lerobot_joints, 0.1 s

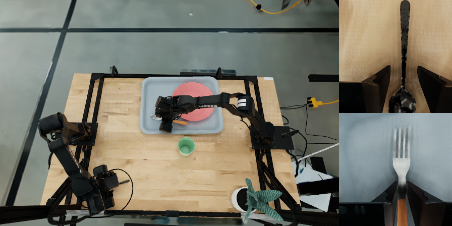R joints -11 130 96 -33 0 1, 103 49 22, 9 38 -92, 98 -22 1, 11. L joints -63 103 57 -42 -13 -84, -252 298 15, 7 -20 -98, -94 -34 0, 35. Camera -312 15 1039, 40 1 -91, 2 -100 0
{"right_j1.pos": -11.0, "right_j2.pos": 130.1, "right_j3.pos": 95.8, "right_j4.pos": -32.6, "right_j5.pos": 0.3, "right_j6.pos": 1.4, "right_grip.pos": 14, "left_j1.pos": -63.1, "left_j2.pos": 102.9, "left_j3.pos": 56.7, "left_j4.pos": -42.5, "left_j5.pos": -12.5, "left_j6.pos": -83.8, "left_grip.pos": 44}

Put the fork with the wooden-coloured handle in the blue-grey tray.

{"right_j1.pos": -10.9, "right_j2.pos": 130.1, "right_j3.pos": 95.7, "right_j4.pos": -32.6, "right_j5.pos": 0.4, "right_j6.pos": 1.4, "right_grip.pos": 44, "left_j1.pos": -63.1, "left_j2.pos": 102.9, "left_j3.pos": 56.7, "left_j4.pos": -42.5, "left_j5.pos": -12.5, "left_j6.pos": -83.8, "left_grip.pos": 0}
